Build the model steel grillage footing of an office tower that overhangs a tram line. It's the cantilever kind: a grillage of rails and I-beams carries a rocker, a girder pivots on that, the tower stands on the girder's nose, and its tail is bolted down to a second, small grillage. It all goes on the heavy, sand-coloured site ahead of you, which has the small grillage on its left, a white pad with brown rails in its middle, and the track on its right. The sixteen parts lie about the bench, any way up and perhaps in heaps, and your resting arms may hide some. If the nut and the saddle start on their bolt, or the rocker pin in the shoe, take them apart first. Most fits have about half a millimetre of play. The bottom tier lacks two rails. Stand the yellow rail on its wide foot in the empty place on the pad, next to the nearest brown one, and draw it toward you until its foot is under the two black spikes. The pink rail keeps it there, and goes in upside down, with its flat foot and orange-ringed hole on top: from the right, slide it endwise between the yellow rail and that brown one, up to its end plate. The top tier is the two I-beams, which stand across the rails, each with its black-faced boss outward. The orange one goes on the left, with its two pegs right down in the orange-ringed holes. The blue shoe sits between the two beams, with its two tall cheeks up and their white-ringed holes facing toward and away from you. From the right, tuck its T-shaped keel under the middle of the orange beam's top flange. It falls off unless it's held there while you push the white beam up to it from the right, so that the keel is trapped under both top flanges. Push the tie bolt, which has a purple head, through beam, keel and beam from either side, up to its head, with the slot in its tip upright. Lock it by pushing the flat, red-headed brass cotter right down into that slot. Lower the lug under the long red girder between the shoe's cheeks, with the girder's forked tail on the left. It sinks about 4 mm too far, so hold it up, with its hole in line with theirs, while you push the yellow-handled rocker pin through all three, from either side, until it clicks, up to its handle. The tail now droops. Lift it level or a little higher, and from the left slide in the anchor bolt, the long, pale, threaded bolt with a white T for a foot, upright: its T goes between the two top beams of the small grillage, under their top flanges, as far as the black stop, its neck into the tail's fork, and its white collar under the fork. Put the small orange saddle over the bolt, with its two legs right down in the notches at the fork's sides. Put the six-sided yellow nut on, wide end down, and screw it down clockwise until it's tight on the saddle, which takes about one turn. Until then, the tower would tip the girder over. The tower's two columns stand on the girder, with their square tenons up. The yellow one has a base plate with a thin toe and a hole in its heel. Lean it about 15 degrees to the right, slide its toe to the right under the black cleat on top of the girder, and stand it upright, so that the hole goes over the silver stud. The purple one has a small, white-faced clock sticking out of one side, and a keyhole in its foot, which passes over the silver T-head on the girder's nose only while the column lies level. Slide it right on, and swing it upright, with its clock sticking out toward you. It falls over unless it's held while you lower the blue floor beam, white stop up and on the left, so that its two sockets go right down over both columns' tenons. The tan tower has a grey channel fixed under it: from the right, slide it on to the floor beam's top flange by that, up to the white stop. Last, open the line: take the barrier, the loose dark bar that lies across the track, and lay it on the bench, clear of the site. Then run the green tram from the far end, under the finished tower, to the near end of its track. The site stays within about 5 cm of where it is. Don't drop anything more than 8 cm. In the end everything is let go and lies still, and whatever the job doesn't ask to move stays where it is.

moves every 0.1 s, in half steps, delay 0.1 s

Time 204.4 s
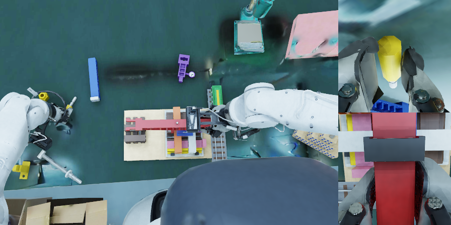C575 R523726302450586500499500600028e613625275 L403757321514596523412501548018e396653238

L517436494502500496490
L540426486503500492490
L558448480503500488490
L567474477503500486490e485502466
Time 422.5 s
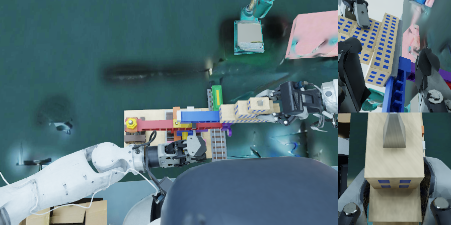C575 R552679302413549499498499600039e615585255 L523687276599491509512593464043e397658236

hold
hold
R488500501
R476500499
R470500497
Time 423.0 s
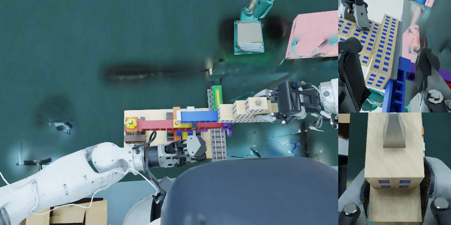C575 R550679302413549499498499600039e615585255 L523687276599491509512593464043e397658236

R470500497502500500490
R482500496
R484500496
R482498498
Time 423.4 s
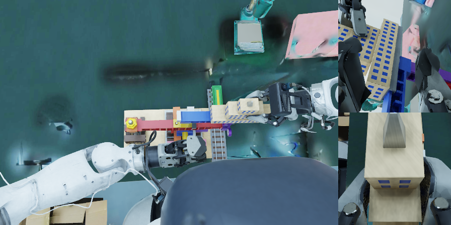C575 R545679302413549500499498600039e613584256 L523687276599491509512593464043e397658236

R480500496
R488500499
R490500499
R486500499
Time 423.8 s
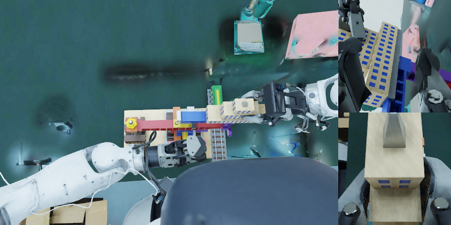C575 R543679302413549500499498600039e611583257 L523687276599491509512593464043e397658236

R484500498
R484500498
R490500497
R496500498e508504499
